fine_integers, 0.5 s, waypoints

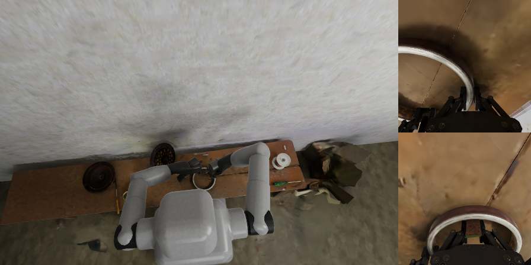R 296 -120 20, -3 9 -100, -91 -41 -1, 17. L 338 -36 21, 7 -11 -99, 88 47 1, 11. Camera 43 -36 1393, 39 -3 -92, -10 -100 -1
29649,-12044,2027,-25910,16722,1096,1654,33781,-3551,2082,15601,25867,-874,1141

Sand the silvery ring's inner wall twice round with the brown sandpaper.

29418,-11971,1885,-25858,16853,1186,0,32092,-731,1924,10372,28312,-374,0
